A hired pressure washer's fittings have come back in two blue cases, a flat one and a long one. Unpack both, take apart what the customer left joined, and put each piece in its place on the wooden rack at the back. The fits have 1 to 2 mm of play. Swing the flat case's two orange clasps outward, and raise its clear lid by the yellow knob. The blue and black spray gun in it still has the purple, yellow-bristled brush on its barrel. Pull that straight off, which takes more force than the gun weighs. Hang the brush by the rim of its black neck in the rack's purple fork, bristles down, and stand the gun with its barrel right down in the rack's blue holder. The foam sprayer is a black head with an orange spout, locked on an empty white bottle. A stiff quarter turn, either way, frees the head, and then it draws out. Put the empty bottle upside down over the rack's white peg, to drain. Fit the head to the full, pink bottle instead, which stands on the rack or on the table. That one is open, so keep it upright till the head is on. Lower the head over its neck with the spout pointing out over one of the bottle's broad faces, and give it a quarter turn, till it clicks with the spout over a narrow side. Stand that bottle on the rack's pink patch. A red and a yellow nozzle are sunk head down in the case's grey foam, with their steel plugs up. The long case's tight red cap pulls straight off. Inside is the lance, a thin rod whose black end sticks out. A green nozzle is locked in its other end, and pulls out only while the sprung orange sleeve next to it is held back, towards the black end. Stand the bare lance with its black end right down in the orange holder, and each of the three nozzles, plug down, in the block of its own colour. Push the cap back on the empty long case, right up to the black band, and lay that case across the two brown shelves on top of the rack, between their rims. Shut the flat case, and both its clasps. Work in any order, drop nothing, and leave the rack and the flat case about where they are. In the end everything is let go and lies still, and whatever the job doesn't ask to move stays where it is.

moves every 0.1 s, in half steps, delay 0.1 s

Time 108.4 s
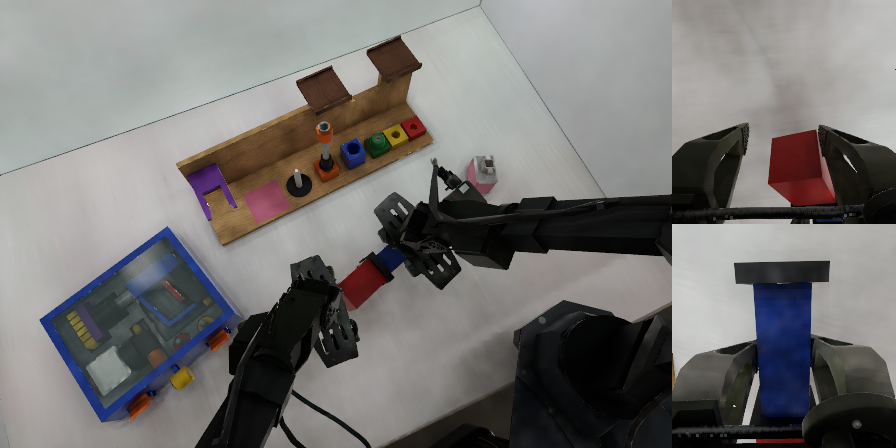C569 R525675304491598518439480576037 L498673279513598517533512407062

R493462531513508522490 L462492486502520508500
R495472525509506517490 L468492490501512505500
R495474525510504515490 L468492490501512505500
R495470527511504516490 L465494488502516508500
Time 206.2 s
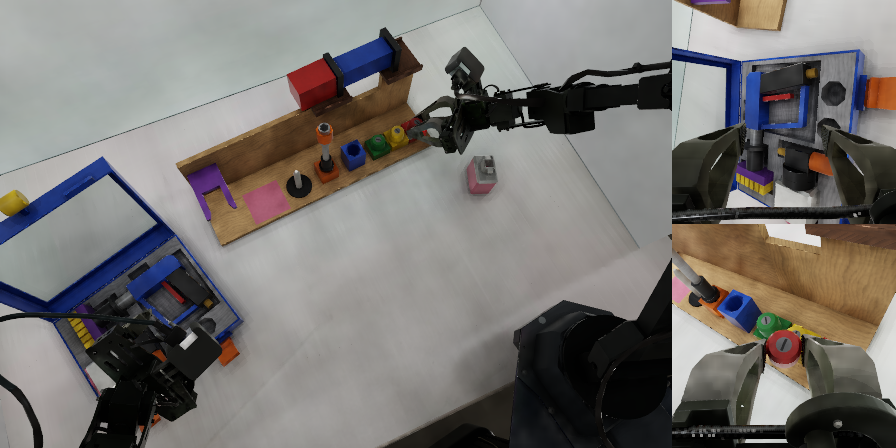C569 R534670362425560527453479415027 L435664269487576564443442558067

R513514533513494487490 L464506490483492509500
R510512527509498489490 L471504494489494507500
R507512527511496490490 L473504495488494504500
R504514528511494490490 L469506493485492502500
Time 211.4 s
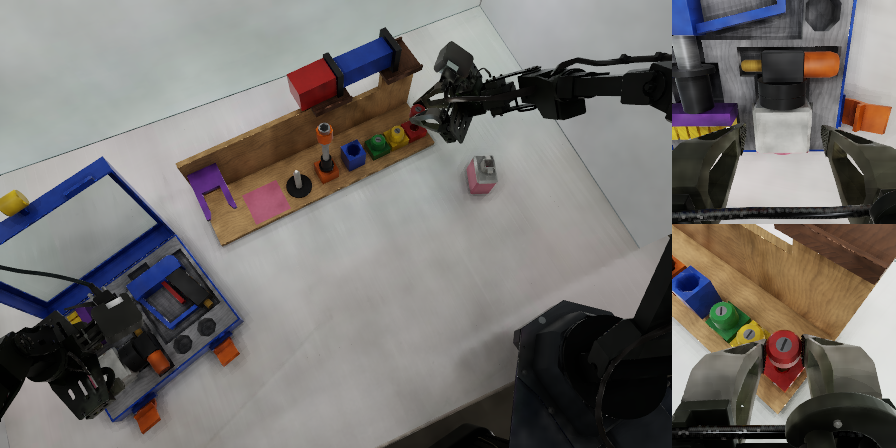C569 R536674372431565531460501408027 L411675256501600500436500577067

R502510489 L499520497
R502510492 L499520497
R501512494 L500520496
R501512498 L500520496
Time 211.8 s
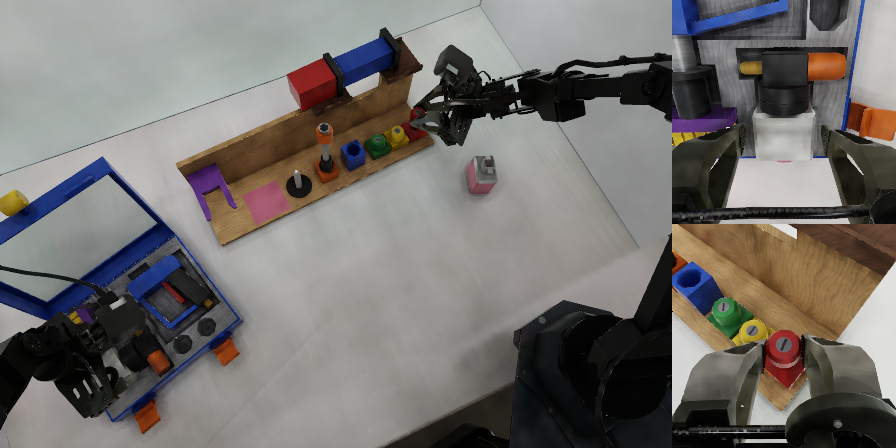C569 R536675371431566530460501408027 L411679257500600501436500577067

R498510499 L502520497
R500508500 L500520496
R501506503 L502518497
R500504500 L502514497
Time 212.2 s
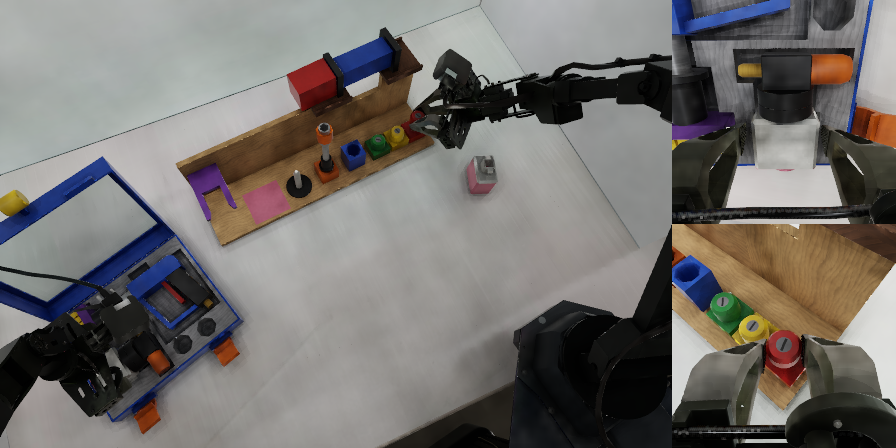C569 R536677370431566530460500408027 L411682257501600501436500577067

R500506500 L502508497
R499506502 L502504497
R499508502 L502502497
R500508500 L502502497
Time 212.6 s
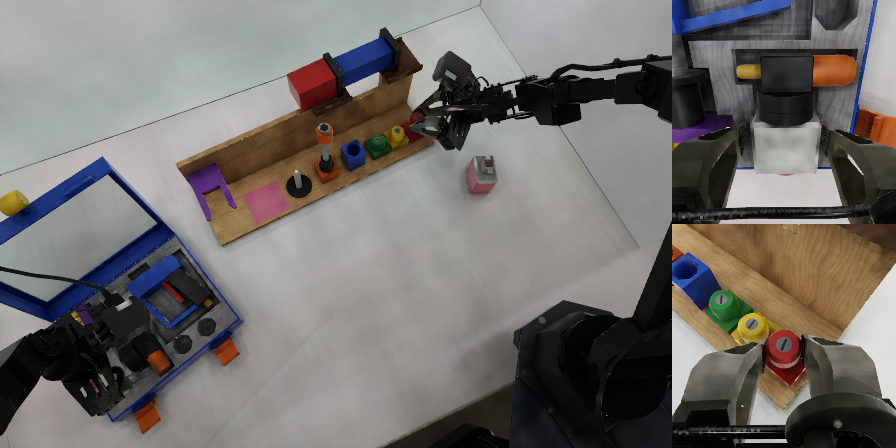C569 R536678370431566530460500408027 L411683257500600501436500577067

R499508502 L502502497
R498512499 L502502497
R498514499 L502502497
R498516499 L502502497
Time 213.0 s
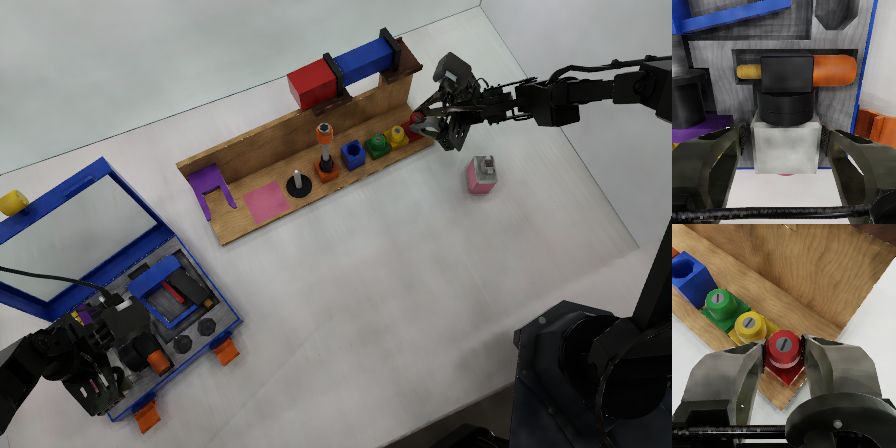C569 R536679371431566531459500409027 L411683257500600501436500577067

R498516499 L502502497
R498512499 L502502497
R497512501 L502502497
R499512502
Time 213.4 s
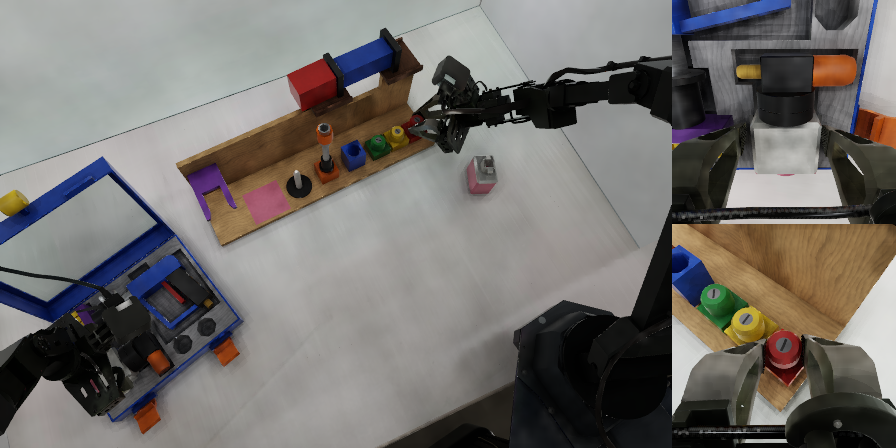C569 R536681371431566531459500409027 L411683257500600501436500577067

R498512503
R498510503
R498506503
R498504503
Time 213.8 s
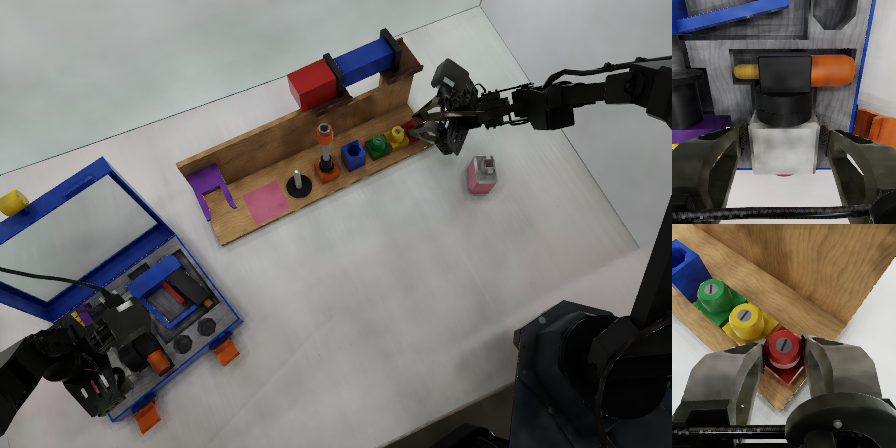C569 R536682371431566530460500409027 L411683256501600501436500577067

R499506502
R497506501
R498504503
R497504501
R497504501
R497504501
R499504502
R497506501
R497504501
R497504501
R497504501
R497504501501498498514 L500500500499500502460
R500504500498498499511 L500500500499502502460
R499504502498498499509 L500500500500500500460
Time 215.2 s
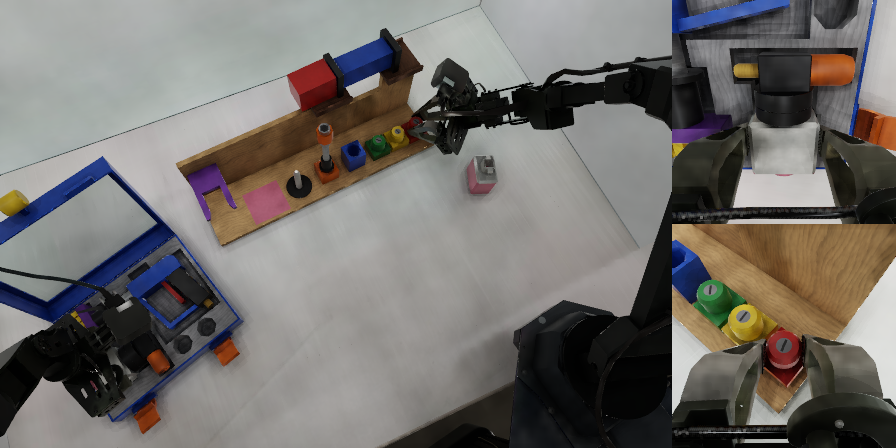C569 R536682372431566531460500409037 L411683257500600501436499577058

R497506493 L500500500500500500460
R498504496 L500500500500500500460
R496504495
R496492495 L500494500
R495482497 L499490502
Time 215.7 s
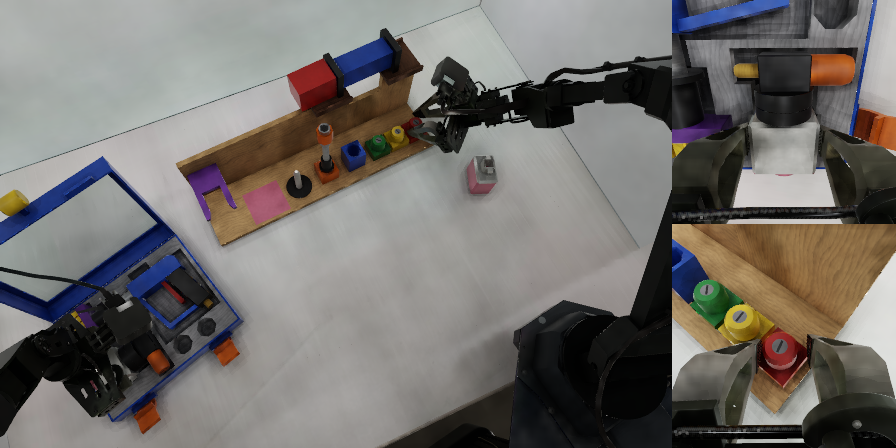C569 R536682372431566530460500408037 L411683257500600501436499577058

R501472494 L499486502
R505460496 L498482503
R507456497 L497482505
R506462501 L496470507
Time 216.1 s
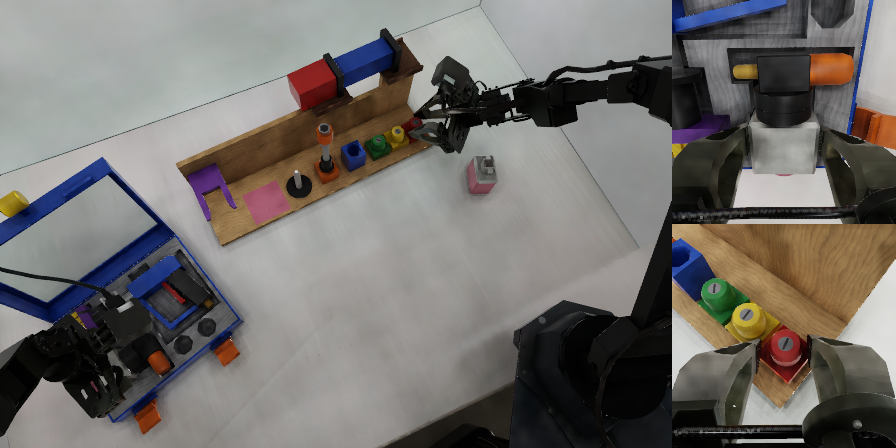C569 R537681370431567528461499408037 L411683256501600499436501577058

R503472502 L495460509
R502476504 L493458512
R502470497494508510500 L491454515505500503490
R498462487487512518500 L491452515505500503490
